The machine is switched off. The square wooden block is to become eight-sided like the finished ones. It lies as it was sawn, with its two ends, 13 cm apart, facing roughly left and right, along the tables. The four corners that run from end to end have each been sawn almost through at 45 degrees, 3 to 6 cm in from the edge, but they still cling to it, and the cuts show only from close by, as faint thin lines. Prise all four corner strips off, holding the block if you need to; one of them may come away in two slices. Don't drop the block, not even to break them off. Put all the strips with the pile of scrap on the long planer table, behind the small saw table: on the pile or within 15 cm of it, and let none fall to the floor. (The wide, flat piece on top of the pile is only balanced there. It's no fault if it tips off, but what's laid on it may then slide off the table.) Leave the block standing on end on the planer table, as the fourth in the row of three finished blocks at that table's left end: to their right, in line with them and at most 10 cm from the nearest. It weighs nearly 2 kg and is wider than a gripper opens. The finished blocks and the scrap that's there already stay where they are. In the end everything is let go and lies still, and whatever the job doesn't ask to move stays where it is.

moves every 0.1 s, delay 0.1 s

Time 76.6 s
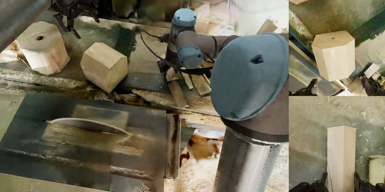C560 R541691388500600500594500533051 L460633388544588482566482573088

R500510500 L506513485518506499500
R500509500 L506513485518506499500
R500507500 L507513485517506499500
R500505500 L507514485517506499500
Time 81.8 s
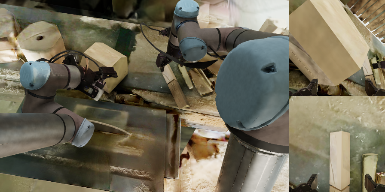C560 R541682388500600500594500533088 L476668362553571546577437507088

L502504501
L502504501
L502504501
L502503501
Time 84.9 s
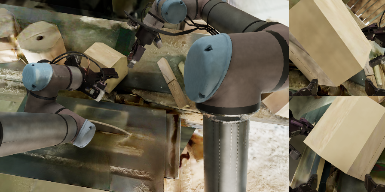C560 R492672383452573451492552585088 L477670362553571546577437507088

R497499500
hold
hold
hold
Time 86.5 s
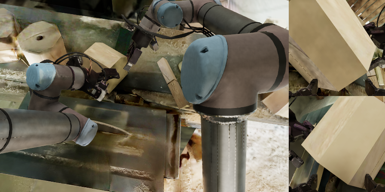C560 R488675381451572451490551585088 L478673364554571546577437507088

R498503498 L502502502
R499503498 L502502501
R499502498 L502501501
R499502498
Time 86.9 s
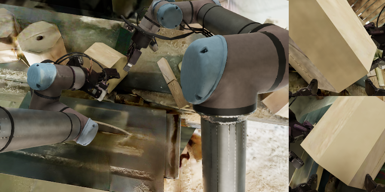C560 R488675381451572451490551585088 L478673364554571546577437507088

R499502497
R499501497
R499500497 L501499501
R499498496 L501497501
R499496496 L501495501
R499492496 L501491500
R499488496 L501487500
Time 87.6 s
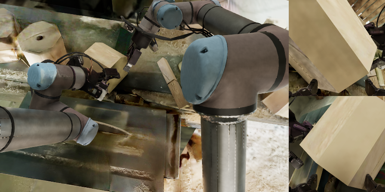C560 R488676381451572451490551585088 L478673364554571545577437507088

R499483497 L501482500
R498480498 L501477501
R498477498 L501475501
R498476498 L502474502
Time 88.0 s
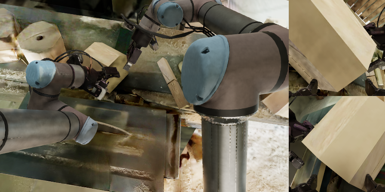C560 R488673381451572451490551585088 L478671364553572545578437507088

R498475498 L502474502
R498475498 L502474502
R498476498 L502475502
R498478498 L502476502
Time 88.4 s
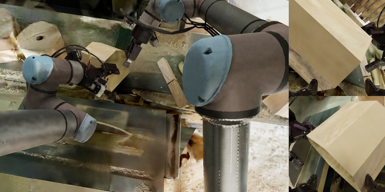C560 R488668381451572451490551585088 L478666364553572545578437507088

R497481499 L501479503
R496484499 L500481504
R493485501 L497484506
R490485502 L494487507
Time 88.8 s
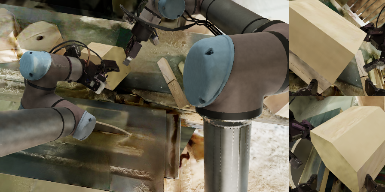C560 R488665381451572451490551585088 L478662364553572545578437507088

R487486504 L491489509
R485490505 L490490510
R483493506 L488491511
R482494506 L487492511
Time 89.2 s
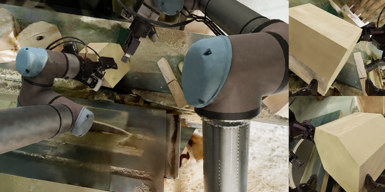C560 R486662383451572451490551585088 L476660366554571545578437507088

R481495507 L485493512
R480496507 L484493512
R479497507 L483494513
R477498509 L481495515
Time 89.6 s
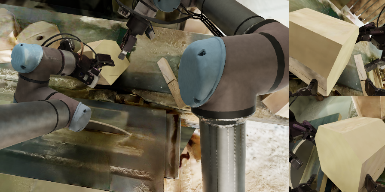C560 R483661385451572452490551586088 L474659368554571545577437507088

R473498512 L477496518
R473499512 L477497518
R472501512 L479499517
R468502515 L478500517
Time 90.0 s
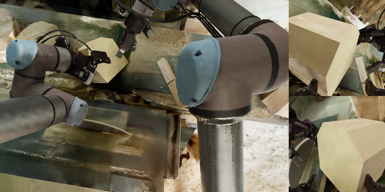C560 R480661387451572452490551586088 L469658371554571545577437507088

R469503514 L478502516
R473505511 L480504515
R474505510 L481504515
R476506508 L482505514
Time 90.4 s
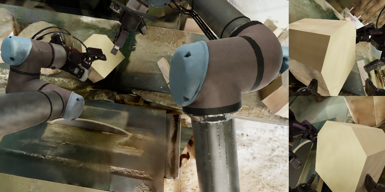C560 R476661390451572452490551586088 L466658373554571546577437507088

R476507510 L480506516
R479507507 L483506513
R482507506 L482507514
R483508506 L479507517
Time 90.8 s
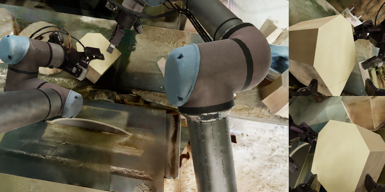C560 R472661392451572452490551586088 L464658374554571546577437507088

R481509508 L477509519
R483508506 L483508515
R486507503 L488507510
R488505502 L492505507
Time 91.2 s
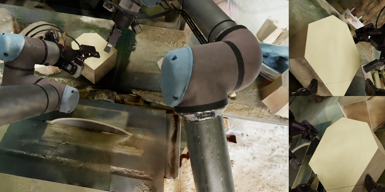C560 R468664395451572451490551585088 L458660378554571546577437507088

R488504502 L492503508
R488503502 L493502508
R487503502 L494502506
R487503501 L495503505
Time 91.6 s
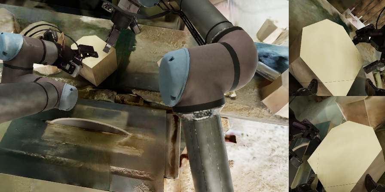C560 R467665396451572451490551585088 L457661380554571545577437507088

R488503500 L495503504
R487504501 L494503505
R489504500 L494503504
R489504500 L494503504
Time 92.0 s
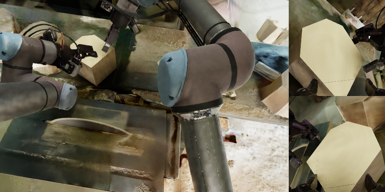C560 R466665397451572451490551586088 L456662380554571545577437507088

R490504499 L493504505
R492504499 L494504505
R491505499 L493505506
R492504499 L494504506
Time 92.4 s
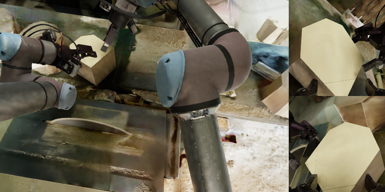C560 R465665397451572451490551586088 L455662380554571545577437507088

R492504499 L495504505
R492505499 L494505505
R492504499 L495504505
R493504498 L496504504
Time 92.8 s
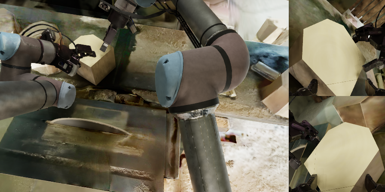C560 R464666398451572452490551586088 L454663381554571545577437507088

R494504498 L496504504
R494504498 L496503503
R495503497 L497502502
R495503497 L497502503
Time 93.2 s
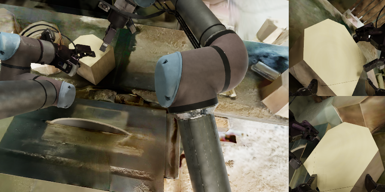C560 R463666398451572451490551586088 L454663381554571545577437507088

R495503497 L498502502
R500500500500500500500 L500500500
hold
R501499500 L500499499
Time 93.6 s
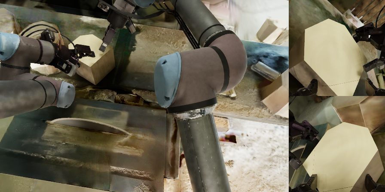C560 R463666399451572451490551586088 L453664382554571545577437507088

R502499501 L499499498
R502499501 L499499497
R503498502 L499499497
R503498502 L499499498
R503498502 L499499499
R503499502
R502500502
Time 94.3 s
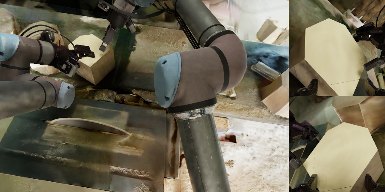C560 R463666399451572451490551586088 L453664381554571545577437507088

R502500501
R502500501
R502500501
hold
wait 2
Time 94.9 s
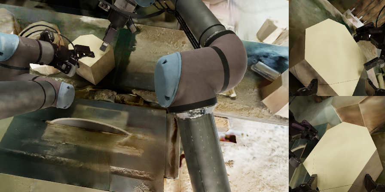C560 R464666399451572451490551586088 L453663381554571546577437507088

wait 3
R503498503 L496498497
R506497506 L492497494
R510495509 L487494492
R512495511 L485492491
R514493512 L483490494
